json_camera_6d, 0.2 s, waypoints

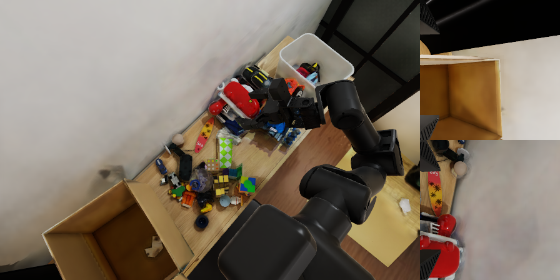R 106 -116 855, -72 -12 69, 47 -81 35, 108. L -284 387 526, -44 -41 80, 84 -51 20, 108. Camera 966, 0 -36 -93
{"right": {"position": [0.106, -0.116, 0.855], "rotation": [-0.512, -0.575, -0.638, 0.473, -0.809, 0.350], "gripper": 0.108}, "left": {"position": [-0.284, 0.387, 0.526], "rotation": [-0.328, -0.756, -0.566, 0.838, -0.510, 0.196], "gripper": 0.108}}

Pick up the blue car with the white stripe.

{"right": {"position": [0.106, -0.116, 0.855], "rotation": [-0.512, -0.575, -0.638, 0.473, -0.809, 0.350], "gripper": 0.108}, "left": {"position": [-0.279, 0.371, 0.527], "rotation": [-0.328, -0.756, -0.566, 0.838, -0.510, 0.196], "gripper": 0.108}}
